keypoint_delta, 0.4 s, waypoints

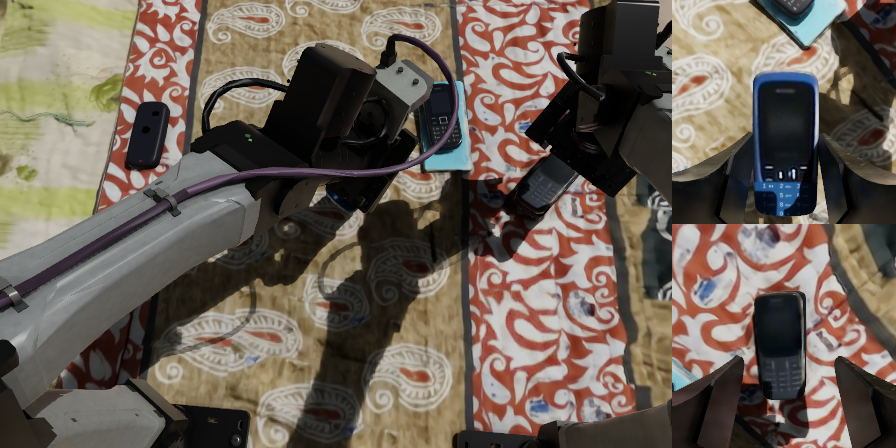R 293 566 300, 41 83 38, 70 -2 -72, 74. L 21 535 275, 50 72 48, 70 -1 -72, 51. Camera 646, -4 94 35, 100 4 0

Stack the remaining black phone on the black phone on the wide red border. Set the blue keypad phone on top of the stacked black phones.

R624435435480507492486508512 L657504515469501534524499475
